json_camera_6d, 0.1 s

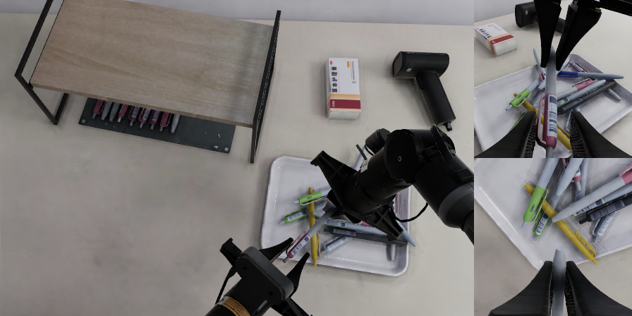R 156 79 776, -28 35 89, 70 71 -6, 10. L 87 146 748, 65 -49 58, 72 64 -27, 26. Camera 877, 0 -37 -93
{"right": {"position": [0.156, 0.079, 0.776], "rotation": [0.654, -0.612, 0.444, 0.702, 0.710, -0.056], "gripper": 0.010}, "left": {"position": [0.087, 0.146, 0.748], "rotation": [0.238, -0.590, -0.772, 0.719, 0.641, -0.268], "gripper": 0.026}}

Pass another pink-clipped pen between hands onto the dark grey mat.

{"right": {"position": [0.156, 0.079, 0.776], "rotation": [0.654, -0.610, 0.446, 0.701, 0.711, -0.055], "gripper": 0.000}, "left": {"position": [0.087, 0.146, 0.753], "rotation": [0.254, -0.582, -0.773, 0.714, 0.652, -0.256], "gripper": 0.027}}
